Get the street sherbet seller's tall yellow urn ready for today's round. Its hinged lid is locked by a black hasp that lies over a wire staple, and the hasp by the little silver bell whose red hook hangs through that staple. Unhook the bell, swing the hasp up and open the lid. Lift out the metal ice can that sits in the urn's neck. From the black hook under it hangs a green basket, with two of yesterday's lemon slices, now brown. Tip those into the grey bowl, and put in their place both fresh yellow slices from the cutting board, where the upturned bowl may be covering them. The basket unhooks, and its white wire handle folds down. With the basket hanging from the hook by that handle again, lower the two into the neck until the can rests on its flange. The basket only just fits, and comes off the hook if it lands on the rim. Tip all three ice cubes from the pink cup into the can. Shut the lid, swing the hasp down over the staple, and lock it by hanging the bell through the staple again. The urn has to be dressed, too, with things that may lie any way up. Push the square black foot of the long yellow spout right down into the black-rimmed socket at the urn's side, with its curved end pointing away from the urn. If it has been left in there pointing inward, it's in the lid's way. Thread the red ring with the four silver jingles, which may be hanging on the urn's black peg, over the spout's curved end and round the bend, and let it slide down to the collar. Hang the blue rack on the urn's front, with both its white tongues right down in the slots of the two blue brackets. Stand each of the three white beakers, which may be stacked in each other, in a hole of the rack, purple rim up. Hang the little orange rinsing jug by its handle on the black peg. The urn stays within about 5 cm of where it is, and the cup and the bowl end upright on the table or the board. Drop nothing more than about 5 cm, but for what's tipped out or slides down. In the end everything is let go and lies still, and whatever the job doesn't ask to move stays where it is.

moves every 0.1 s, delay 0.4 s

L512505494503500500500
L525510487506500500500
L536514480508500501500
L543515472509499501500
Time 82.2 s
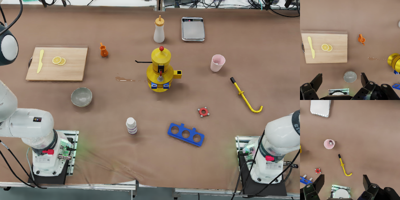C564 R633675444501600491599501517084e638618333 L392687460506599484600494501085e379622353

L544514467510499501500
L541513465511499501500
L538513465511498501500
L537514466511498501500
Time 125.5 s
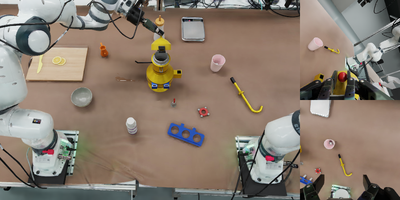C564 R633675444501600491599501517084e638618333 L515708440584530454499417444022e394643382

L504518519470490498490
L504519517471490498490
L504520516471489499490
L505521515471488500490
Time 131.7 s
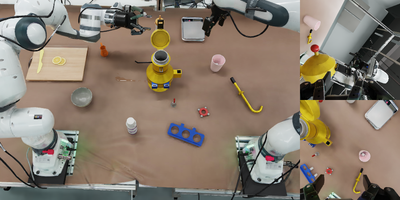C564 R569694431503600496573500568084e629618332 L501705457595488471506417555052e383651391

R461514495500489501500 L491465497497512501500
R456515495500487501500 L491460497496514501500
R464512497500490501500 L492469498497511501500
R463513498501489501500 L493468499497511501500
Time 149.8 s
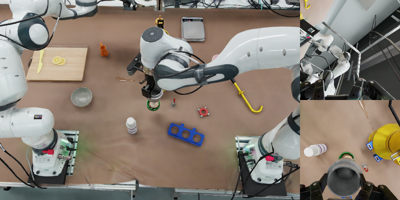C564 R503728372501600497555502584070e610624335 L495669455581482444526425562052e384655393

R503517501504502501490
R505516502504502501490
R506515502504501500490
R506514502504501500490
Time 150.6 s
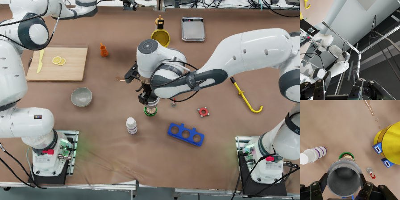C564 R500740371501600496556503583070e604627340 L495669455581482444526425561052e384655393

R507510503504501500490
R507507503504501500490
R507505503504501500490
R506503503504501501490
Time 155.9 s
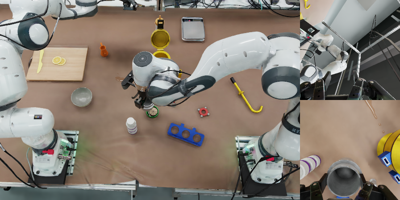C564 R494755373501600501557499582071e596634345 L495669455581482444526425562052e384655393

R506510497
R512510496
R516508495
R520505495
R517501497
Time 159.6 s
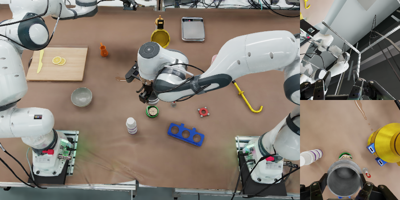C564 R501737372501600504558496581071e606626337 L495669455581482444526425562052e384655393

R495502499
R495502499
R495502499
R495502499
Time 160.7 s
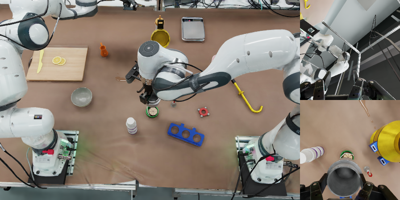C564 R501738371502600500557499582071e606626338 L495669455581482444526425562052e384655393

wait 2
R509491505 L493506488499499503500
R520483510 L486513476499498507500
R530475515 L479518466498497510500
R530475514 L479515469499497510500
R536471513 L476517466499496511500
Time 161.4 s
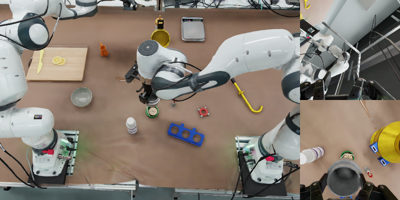C564 R501738371502600500557499582071e606626338 L495670455581482444526426562052e384654392

R540471511503501500490 L476518464499496512500
R545470512503501500490 L475521460499496513500
R540476510503501500490 L480517467499497510500
R542475511503501501490 L479517465499497511500
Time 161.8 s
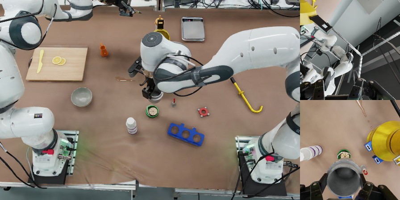C564 R505734376502600498557501582071e609625337 L491673448583486445530429564052e381647387

R543475512 L479518464499497511500
R546473515 L477520461499497512500
R540477512 L480516468500497510500
R541476512 L480516466500497511500
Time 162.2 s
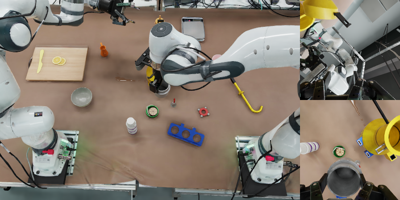C564 R513726379502600498557501582071e615622333 L485679439585494448535434566052e378636377

R542475512 L479517465500497512500
R545473514 L478519461500498513500
R539477511 L481515468500498511500
R539476512 L487521469500499512500
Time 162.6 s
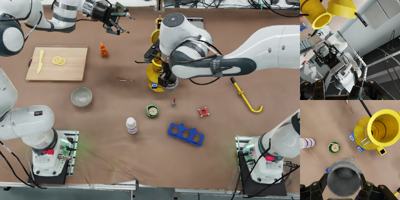C564 R522720383502600498557500582071e621619328 L479684430587501451540439569052e378629367

R541475511 L493528470500499513500
R544473513 L498534469499499515500
R537478510 L500527475499500512500
R538477510 L505528476499500512500
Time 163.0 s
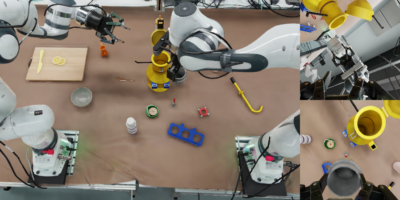C564 R531713387502600498556500583071e626618323 L474690420588509454543444571052e379623357

R539476510 L510530477499500513500
R543474512 L513535477498500514500
R537478510 L512526481498501511500
R527485505 L513526481497500511522
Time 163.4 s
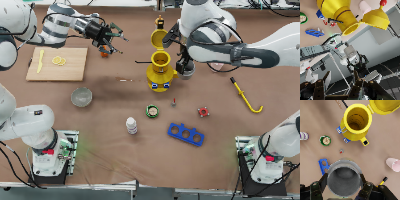C564 R539706391502600499556500583071e630617319 L473700413588518457546450573052e381621350

R517492500 L513527482497500512522
R511498497 L515532480497499513520
R510500497 L514523483497500510507
R509500497 L515524482497499510510
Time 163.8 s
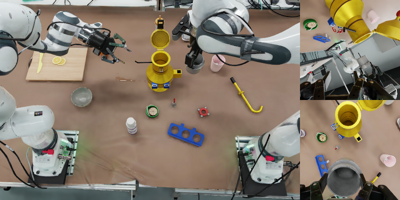C564 R548699395503600499556499583071e633617316 L475711407587527458550456575053e383620347

R509499497 L516525483497499510510
R509499498 L519529482497498511509
R509499498 L518521486497498509500
R509499498 L520522485497498509500
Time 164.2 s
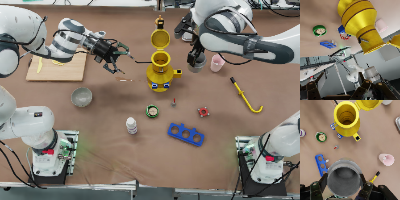C564 R549698395502600499557499582071e634617315 L478722402584536459553463576074e384620347

R509499498 L521525485496498509500
R509499498 L523530483496498510500
R508499498 L522524486496499507500
R506498498 L524526486495498507500
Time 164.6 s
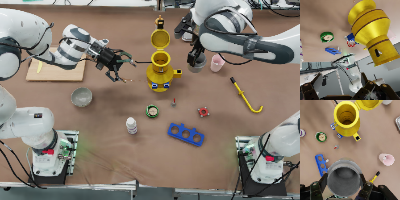C564 R549698395502600499557499582071e634617315 L480733396580545461555470578084e386620346

R503499499 L525529487495498507500
L527534485494497508500
R497501500 L526526487494498506500
R496501501 L527527485494498506500
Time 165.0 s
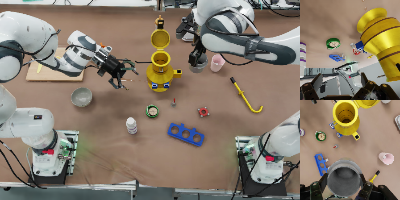C564 R551698395503600499557499582071e635617314 L482742391576554463556477580084e388620346

R495501502 L528529485495498507500
R496501501 L529532485495498508500
R496501501 L529526487495498506500
R496501501 L529523488495498505500
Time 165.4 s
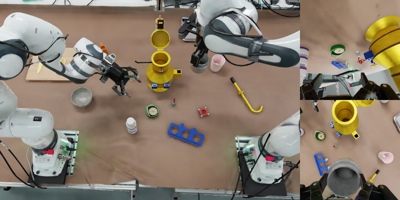C564 R553698394502600500558499582071e637617312 L484753386571560464555484582084e390622351

R496501501 L529519492495498503500
R497501501 L529516495495498503500
R497501501 L529513496495498502500
R497501501 L529511497496498501500
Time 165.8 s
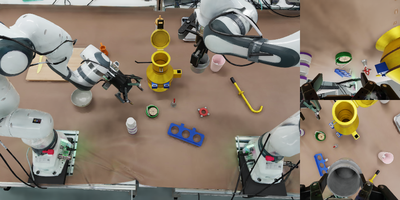C564 R552698394502600500558499582071e637617312 L486763381565567464555491583084e393625356

R497501501 L528508498496498500500
R497500501 L527507498496498500500
R498501501 L526505499496499500500
R498501501 L526505499497499500500
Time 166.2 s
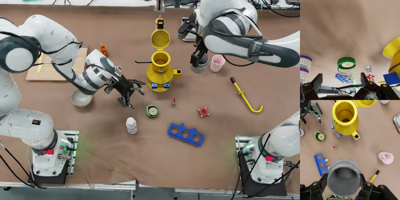C564 R552698394502600500557499582071e637617312 L487769378561570464554496584084e396627360

R499501501 L525505499497499500500
R499501501 L524503499497499499500
R499501501 L524501500497499499500
R498501501 L523499501497499498500
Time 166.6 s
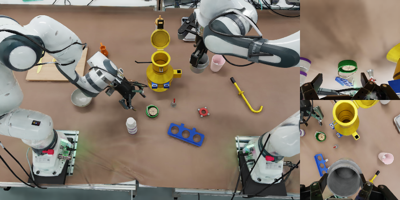C564 R552698394501600500557499582071e637617312 L489772376560572464553498585084e398629362

R498501501 L523498502497499498500
R498501501 L522497502497499497500
R499501501 L522497502497499497500
R499501502 L522497502497499497500
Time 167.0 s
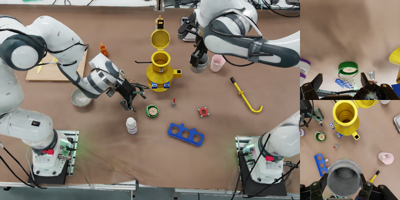C564 R552698394501600500557499582071e637617312 L489774376559573464553499585084e399630363

R499501502 L522497502497499497500
R499501501 L522497502497499497500
L520498501497500498500
L517498501497500498500
L515498501
L514498501
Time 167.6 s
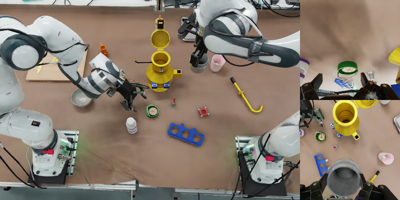C564 R552698395501600500557499582071e637617312 L490774376559572464553499585084e399630363

L514497500
L513497500
L512498500
L510498499
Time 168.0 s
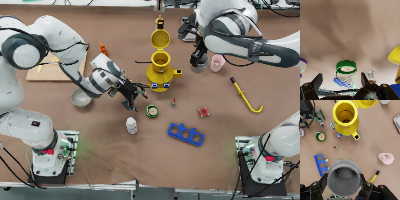C564 R552698394501600500557499582071e637617312 L491774376560572464552499585084e399631364

L509498499
L508498499
L508498499
L508498499
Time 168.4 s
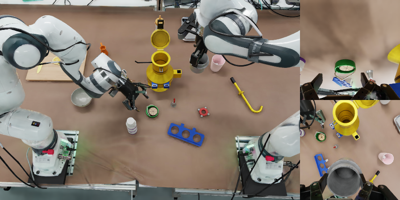C564 R552698394501600500557499582071e637617312 L493774376560571464552499585084e400631365

L507499499
L505499499
L502500500
hold
R499498501
R499498501
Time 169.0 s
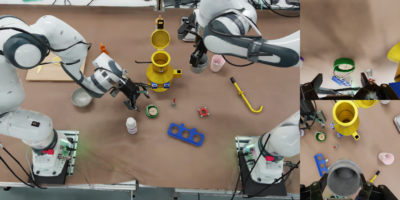C564 R552698395501600500557499582071e637617312 L495774376560571463552500585084e400632365

hold
L508509495500503500500
L515516492500504500500
L519521490500504500500
L519524491501503501500
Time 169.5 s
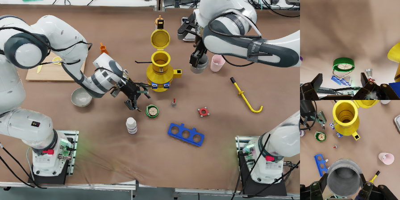C564 R552699395501600500557499582071e637617312 L495774376561570463552500585084e400632366

L517524494
L513520496
L509516499
L507513500
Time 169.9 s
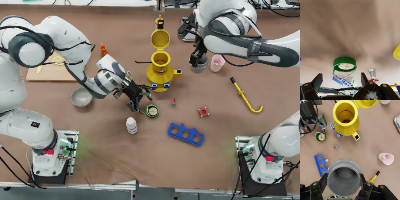C564 R551698395501600500557499582071e637617312 L499776373560570460555501584084e402635368

L505511501503501499500
L505510501503501499500
L505510500503501499500
L505510500503501499500
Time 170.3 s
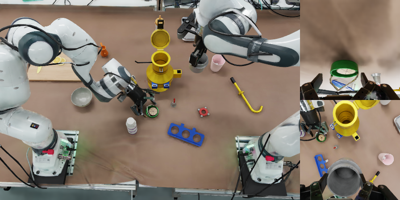C564 R551698395501600500557499582071e636617312 L503781370558570459555503583084e406640372

L504509500503500500500
L502507501503500500500
L501505502503500500500
L500503503503500499500
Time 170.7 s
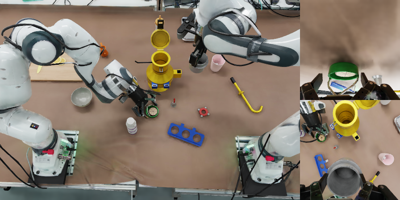C564 R551698395501600500557499582071e636617313 L504783369558570458556503583084e407642374

L500502503503500499500
L499502503503500499500
L499502503
L499502503
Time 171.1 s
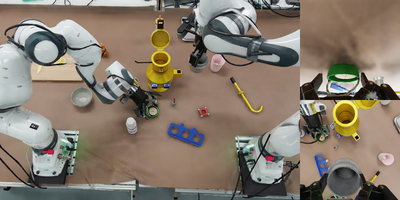C564 R551698395501600500557499582071e636617313 L505785369558570458556503583084e408643375

L499502503
L499502503
L500502502
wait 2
L500501499501500500493
L500500500500500500493
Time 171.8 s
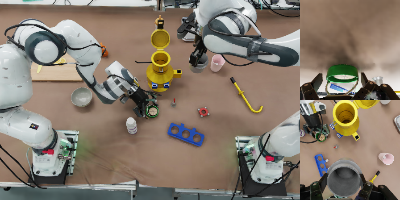C564 R551698395501600500557499582071e636617313 L505785370558570459557501582084e408643375

L500500499500500500491
hold
hold
L500500500
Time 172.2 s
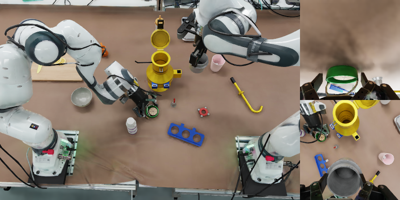C564 R551698395501600500557499582071e636617313 L505785370559570460557500582080e409643375

L500499500
hold
L500499500500500500495
L500499500500500500495
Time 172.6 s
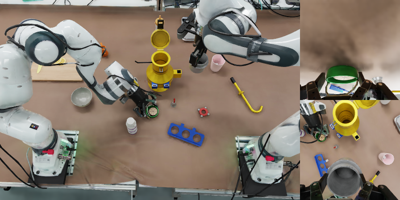C564 R551698395501600500557499582071e636617313 L505785370559570460557500582075e409643375

L500499500500500500493
hold
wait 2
L500499500500500501485
L500499500500500501485
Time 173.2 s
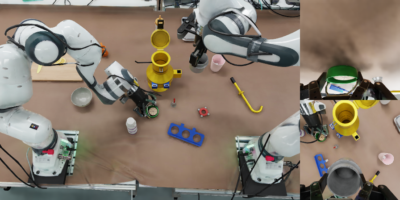C564 R551698395501600500557499582071e636617313 L505785370559570460557500582069e409643375

L500499500500500501485
hold
hold
hold
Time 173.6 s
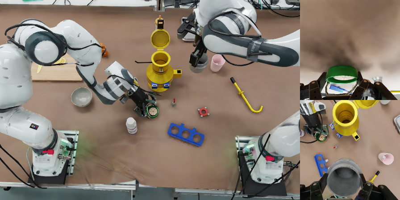C564 R551698395501600500557499582071e636617313 L505785370559570460557500582068e409643375

L499484500
L499470500
L487464507501500503490
L474462513501500504490
L464467513501501506490
L453474516501501507490
L447480517501501508490
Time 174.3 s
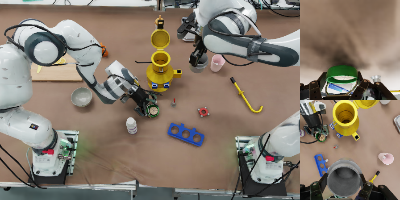C564 R551698395501600500557499582071e636617313 L506783371559571460556500583068e408642373

L445483518501501508490
L456487511500501506490
L457487511500501506490
L456487512500501507490
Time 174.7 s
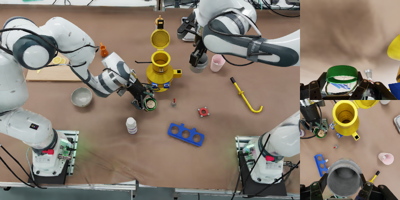C564 R551698395501600500557499582071e636617313 L500775377556574463555500583068e405634366

L452486516501500508490
L460487512500500507490
L458487512500500507490
L456487512500501507490
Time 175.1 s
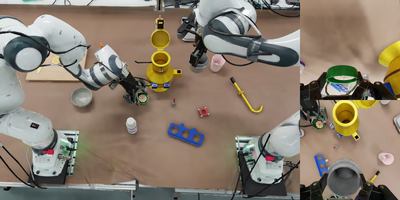C564 R551698395501600500557499582071e636617313 L490773384551578464555502583068e400630362

L451487515501501508490
L459488511500500506490
L458488511500500507490
L456488512500500508490
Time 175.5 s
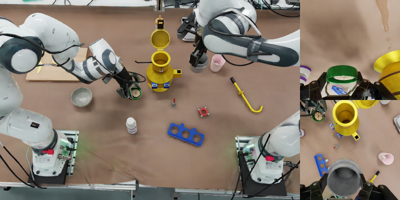C564 R551698395501600500557499582071e636617313 L480770391546582466554504584068e397627358

L452487515501501509490
L460488510500500507490
L457489506500500507490
L453490503501500507490
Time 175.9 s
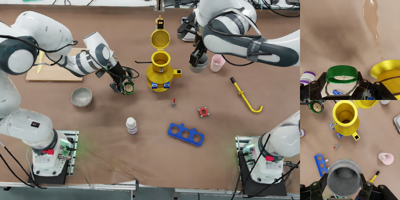C564 R551698395501600500557499582071e636617313 L471768398542585468554505584068e394625356

L446490502501500509490
L454491499500500507490
L452491492500500507490
L450493486501500508490
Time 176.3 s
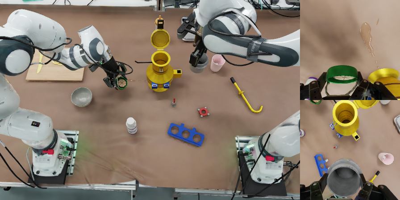C564 R551698395501600500557499582071e636617313 L461766404536588470553507584068e392623353

L444494482501500509490
L454494483501500508490
L452493482501500508490
L449494481501500508490
